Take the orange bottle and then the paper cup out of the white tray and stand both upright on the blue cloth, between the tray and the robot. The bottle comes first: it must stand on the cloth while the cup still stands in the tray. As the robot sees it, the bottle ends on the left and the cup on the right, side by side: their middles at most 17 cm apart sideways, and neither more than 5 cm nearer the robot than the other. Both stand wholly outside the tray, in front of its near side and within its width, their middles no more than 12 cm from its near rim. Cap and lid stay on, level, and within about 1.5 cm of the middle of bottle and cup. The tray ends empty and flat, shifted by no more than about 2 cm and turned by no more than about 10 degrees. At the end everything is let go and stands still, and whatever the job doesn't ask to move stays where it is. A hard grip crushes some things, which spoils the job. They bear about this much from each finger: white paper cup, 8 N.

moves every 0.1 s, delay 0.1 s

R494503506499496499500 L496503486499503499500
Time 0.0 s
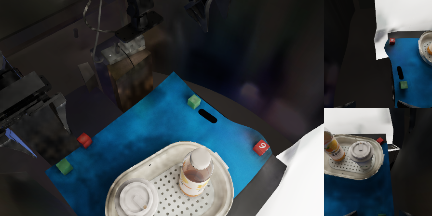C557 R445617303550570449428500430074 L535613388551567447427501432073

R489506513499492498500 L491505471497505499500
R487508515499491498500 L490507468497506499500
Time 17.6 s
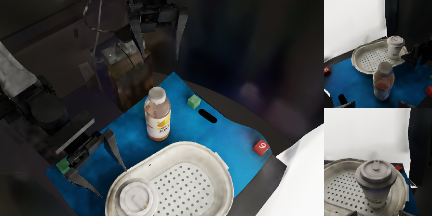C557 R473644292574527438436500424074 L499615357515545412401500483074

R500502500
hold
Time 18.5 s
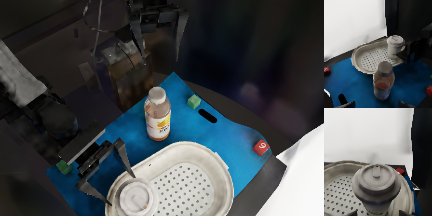C557 R479647287574528438436501423074 L499615356515546412401500483074

R513507489
R511506491
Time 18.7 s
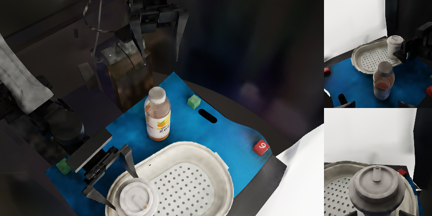C557 R482648285574528439436501423074 L499615356515546412401500483074

R509507493
R507509495
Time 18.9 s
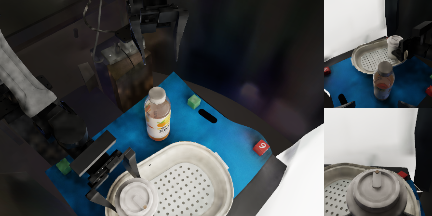C557 R484648283574528439436501423074 L499615356515546412401500483074

R505507497
R505506497500500502500
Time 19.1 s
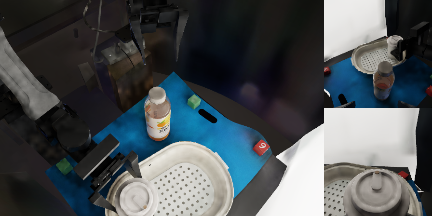C557 R485650282574528439436501423074 L499615356515546412401500483074

R505506497
R505507496
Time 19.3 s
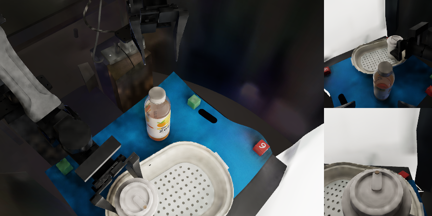C557 R486650281574528439436501423074 L499615356515546412401500483074

R503509498
R501508499
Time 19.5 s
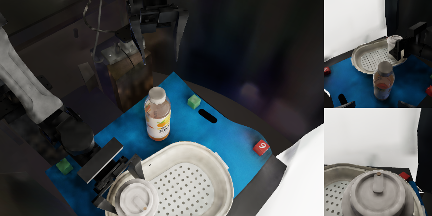C557 R487651281574528439436501423074 L499615356515546412401500483074

R500505500
hold
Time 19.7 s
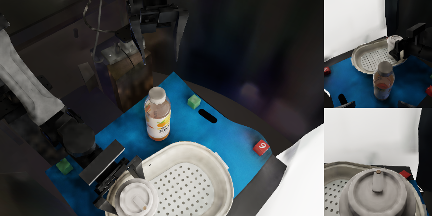C557 R487652281574529439436501423074 L499615356515546412401500483074

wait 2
R500501500500500501495
R500501500500500501495
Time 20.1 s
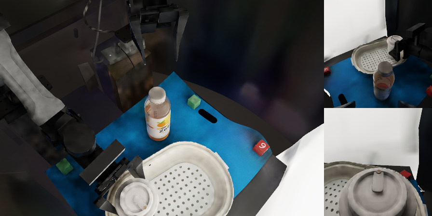C557 R487652281574529439436501423073 L499615356515546412401500483074

hold
hold
